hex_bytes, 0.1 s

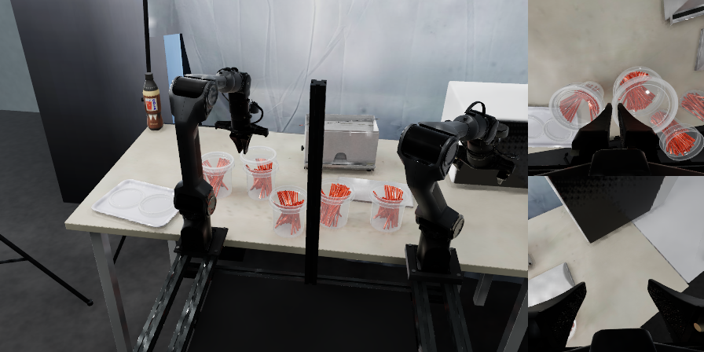R 574 644 1089, 38 81 44, 76 0 -65, 100. L -64 677 1283, 3 100 8, 94 0 -35, 10. Camera 836, 0 52 86, 100 0 0

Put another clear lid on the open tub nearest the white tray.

80080080080080080000080080F80E801806814FFF
